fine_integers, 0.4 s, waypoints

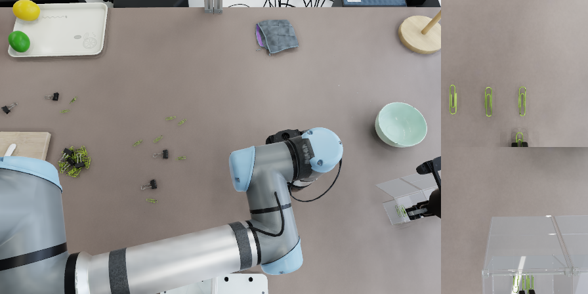R 269 -510 45, 0 0 -100, 25 -97 0, 7. L 340 -186 18, 0 0 -100, 25 -97 0, 7. Camera 181 -11 785, 34 -1 -94, -1 -100 1
26907,-51046,4452,31141,3957,47,709,34050,-18590,1778,-31161,-3936,-34,690

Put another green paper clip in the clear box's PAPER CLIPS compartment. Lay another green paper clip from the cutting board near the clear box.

26926,-51035,6211,31136,3955,39,1764,34080,-18421,3243,-31159,-4024,-36,1756
